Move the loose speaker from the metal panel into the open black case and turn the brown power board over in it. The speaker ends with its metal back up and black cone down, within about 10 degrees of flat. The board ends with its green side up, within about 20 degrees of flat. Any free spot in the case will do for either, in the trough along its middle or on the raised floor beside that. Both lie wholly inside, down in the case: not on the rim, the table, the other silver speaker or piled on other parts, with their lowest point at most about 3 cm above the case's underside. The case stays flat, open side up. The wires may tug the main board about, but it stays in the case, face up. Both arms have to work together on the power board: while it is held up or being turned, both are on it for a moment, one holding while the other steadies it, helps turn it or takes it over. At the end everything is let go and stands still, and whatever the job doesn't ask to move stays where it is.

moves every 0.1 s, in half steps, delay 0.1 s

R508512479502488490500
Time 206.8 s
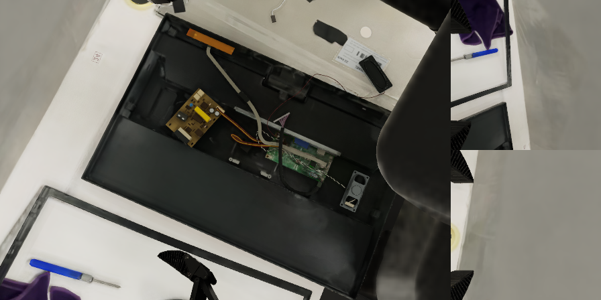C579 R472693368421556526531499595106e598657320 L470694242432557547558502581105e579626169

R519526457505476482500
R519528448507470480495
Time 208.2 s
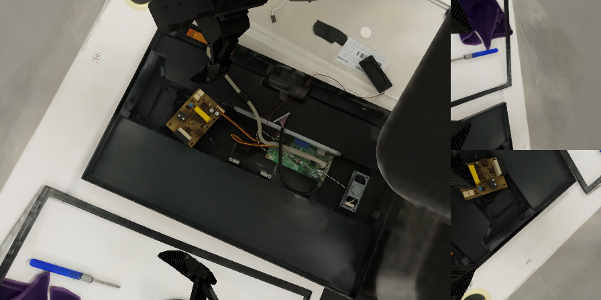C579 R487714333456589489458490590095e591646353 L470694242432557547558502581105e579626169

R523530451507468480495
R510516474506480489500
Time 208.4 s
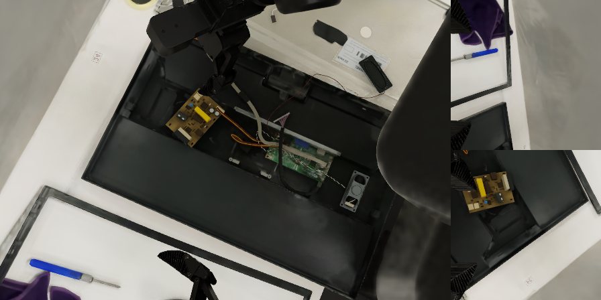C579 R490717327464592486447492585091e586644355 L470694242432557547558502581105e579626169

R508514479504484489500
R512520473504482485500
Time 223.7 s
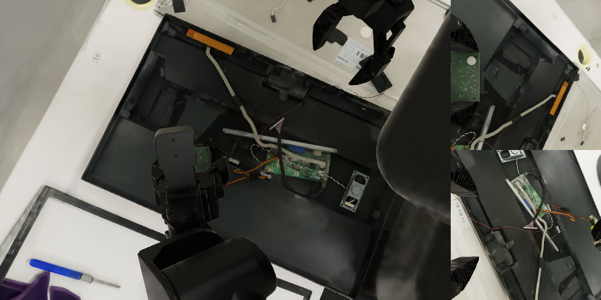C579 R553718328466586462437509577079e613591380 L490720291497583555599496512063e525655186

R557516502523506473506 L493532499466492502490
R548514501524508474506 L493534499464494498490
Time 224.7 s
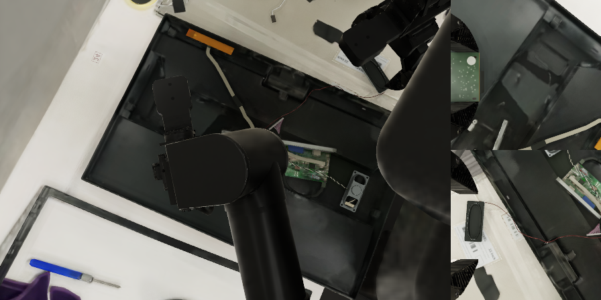C579 R570723331493599492447503585084e616603376 L489731290497598518598500518063e524658216

R513504499508502492500 L498508501
R511504500508502492500 L500508500496500500490
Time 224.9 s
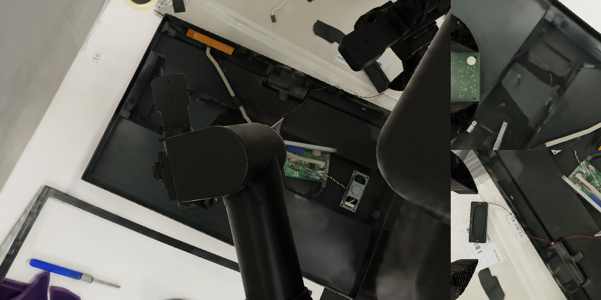C579 R572724331496600495448502585084e616606375 L489732290497599517598500519063e524658218

R511504500506502493500 L500510500
R506504499505502496500 L500508500496500500490
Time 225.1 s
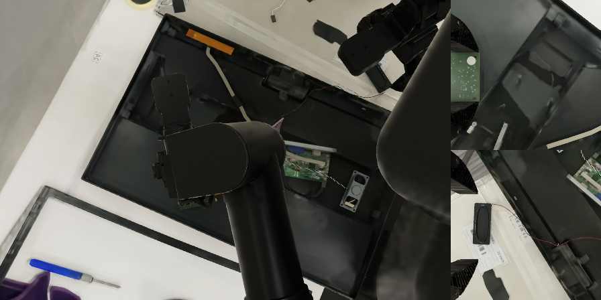C579 R573724331498600498448501586084e616609374 L489733290497599515598500518063e524658219

R504504500e508516488 L499504498
hold
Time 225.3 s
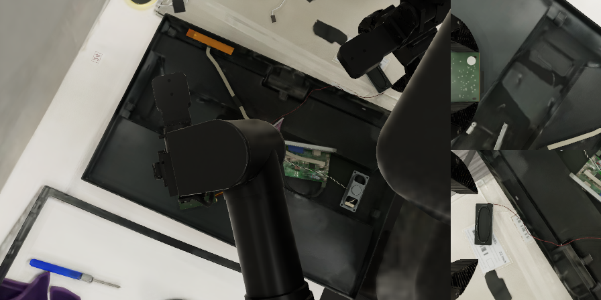C579 R574725331499600500449500586084e617611373 L489733290497599514598500518063e524658220

R505500496 L500500500500500500520
R505500496 L500502500500500500520
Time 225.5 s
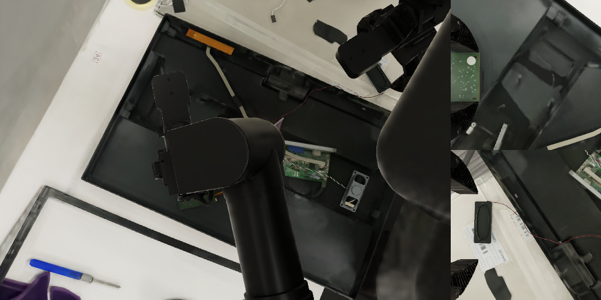C579 R573725332499600500449499586084e617612372 L489733290497599514598500518063e524658220

R505500496 L500502500500500500517
R503500497 L500502500500500500508
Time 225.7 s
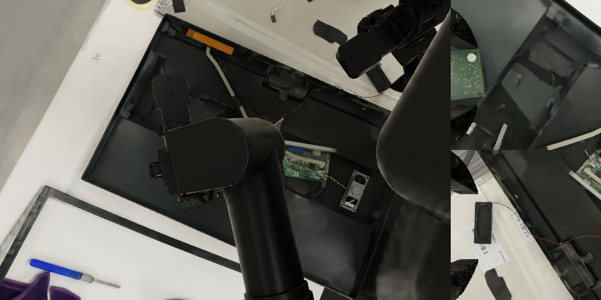C579 R574725331499600500449500586084e617612372 L489733290497599514598500518077e524658220

hold
hold
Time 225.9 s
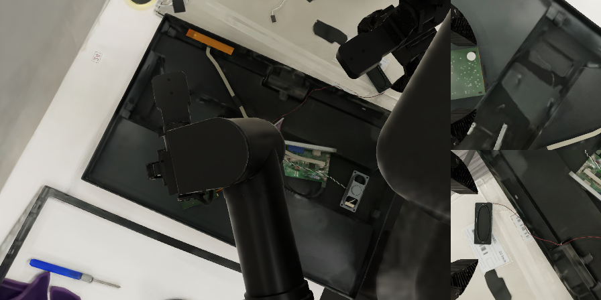C579 R574725331500600500449500586084e617612372 L489733290497599514598500518081e524658220

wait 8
R501520497500502500500
R500536496500504500500
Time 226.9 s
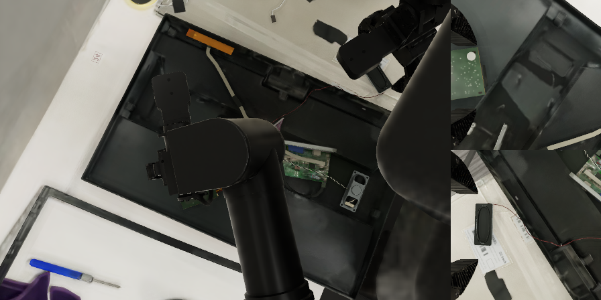C579 R574726331500600500449500586084e618613372 L489733290497599514598500518082e524658220

R506538493499506498500
R503530497
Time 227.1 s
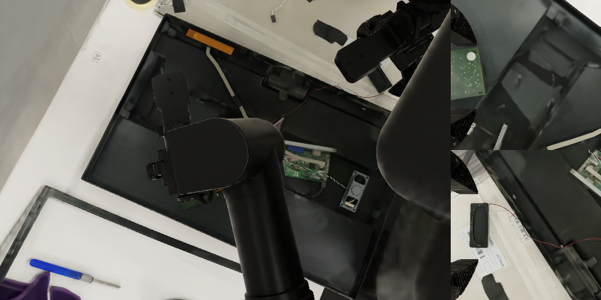C579 R574729330500600500450500587084e618615370 L489733290497599514598500518082e524658220

R501524497
R499520498
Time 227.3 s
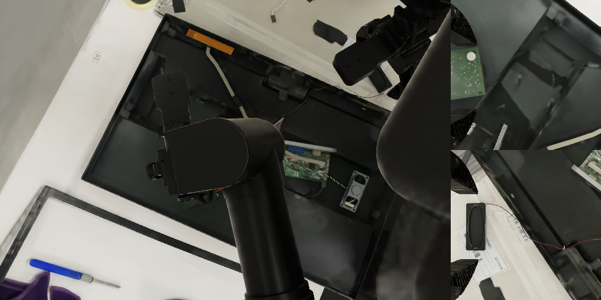C579 R574732330500600500451500587084e618617369 L489733290497599514598500518082e524658220

R500516500
R498516501
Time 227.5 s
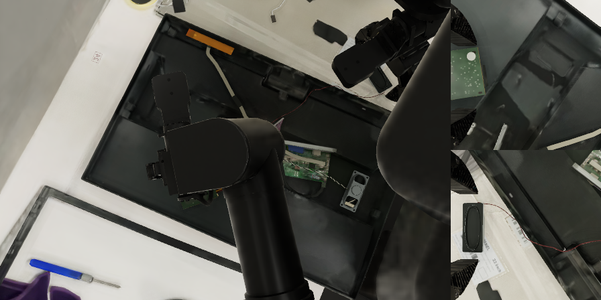C579 R574734330500600500451500587084e618618368 L489733290497599514598500518082e524658220

R498516501
R500516500
